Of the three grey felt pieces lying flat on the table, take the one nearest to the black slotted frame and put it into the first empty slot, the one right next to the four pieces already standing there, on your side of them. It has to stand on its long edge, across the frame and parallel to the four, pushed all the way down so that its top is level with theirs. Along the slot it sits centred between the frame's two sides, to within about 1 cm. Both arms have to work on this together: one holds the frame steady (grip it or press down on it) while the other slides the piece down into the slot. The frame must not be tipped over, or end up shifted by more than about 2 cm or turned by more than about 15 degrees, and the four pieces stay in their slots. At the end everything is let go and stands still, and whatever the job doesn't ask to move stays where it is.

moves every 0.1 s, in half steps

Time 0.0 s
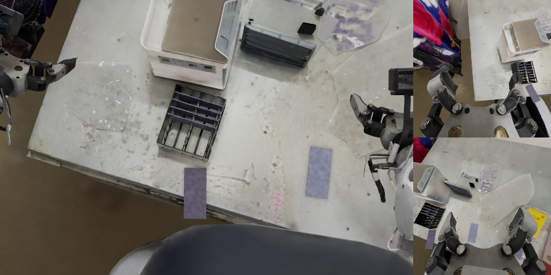C579 R574708310498557582600500502121e574703186 L430705330532560574592500460120e414696209

R497504495503496497460 L521510484501510502460
R493508489504492493460 L539520469502518506460
R487516481508482485460 L569538442503536510460
R481520476511474480460 L589548424502550514465
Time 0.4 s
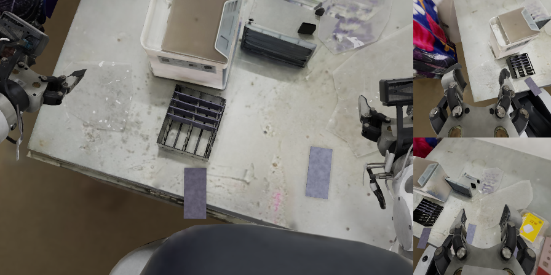C579 R571709309494552585599493512071e577702180 L440710322542560568583506444072e412695205

R482528470512472476460 L590556420501560518477
R483526469514470474467 L587554425503566520489
R482526470514468474482 L577554432503566520500e425464508
R484528471514470474493 L572552435503566520500e420458528
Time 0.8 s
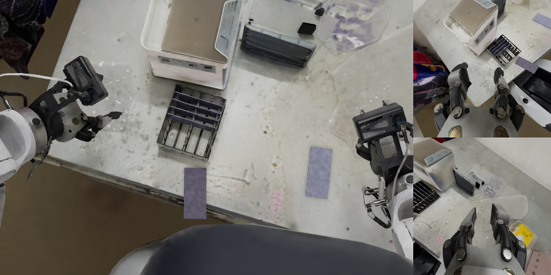C579 R567713304483543589591472531031e584696170 L457720308560565546547517414055e402690204

R486528473514470474500 L560552438502568522500
R484528473514468474500 L560548447503568520500
R485528475514468474500 L555542456505566519500e417430599
R485528475514468474500 L550546454504568522500e423414620
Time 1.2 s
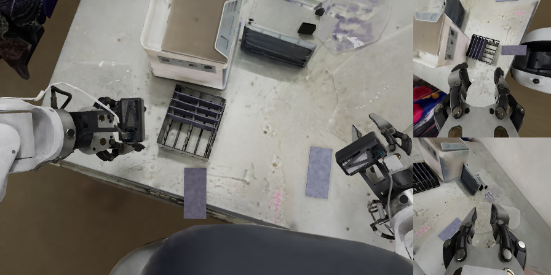C579 R564716299471537588575452545031e593690165 L470729297566573517499524403055e389680218

R485526475513468472500 L540546458504568524500
R485526475515466471500 L539544460504568524500
R485526475516466473500 L537542467506566521500
R487526475514468474500 L535542470506568521500
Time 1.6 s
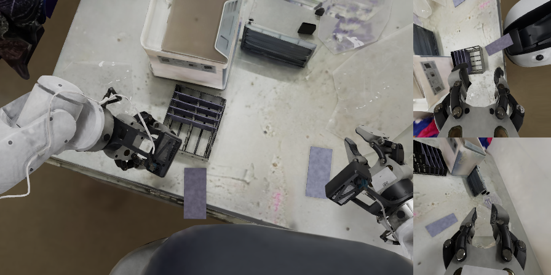C579 R561720295457533584552433553031e601683165 L479738288557582489451523416055e387666244

R485526475515466471500 L532542473506568523500e555432634
R483524476515466471500 L532542479508568523500
R483526476515466471500 L530544482508568523500
R483522476517464473500 L530546480506566521500e608464593
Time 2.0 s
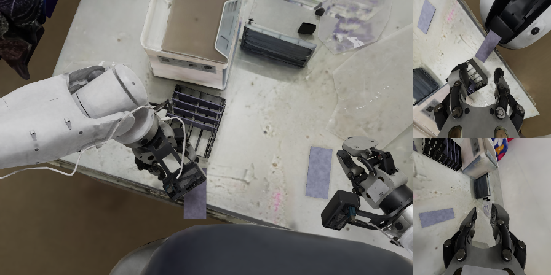C579 R557724290444533576523418553031e609678168 L486747282534589470415516450055e402657266

R483524474519464470500 L528548480506568521500
R483526474518464468500 L524552483506568521500
R477530467518460468500 L527562484505558519500
R476532463522456465500 L524572487505552517500e640494529
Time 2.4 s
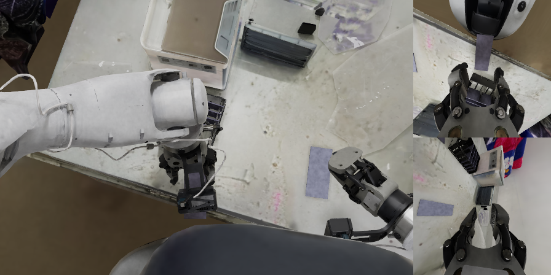C579 R552729284433537564489410541031e614674172 L492758277508593464400505493055e425653278

R482528470516468473500 L514560492503528512500e599500513
R487520481508480483500 L505542503503508505500
R493510489504492493500 L498522507
R499502498 L499510498
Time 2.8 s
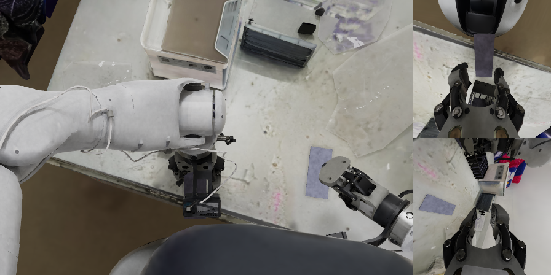C579 R550732280429541558475409534031e616672175 L494766277502594465400502500055e437654279

hold
hold
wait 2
L498506501
L497510503
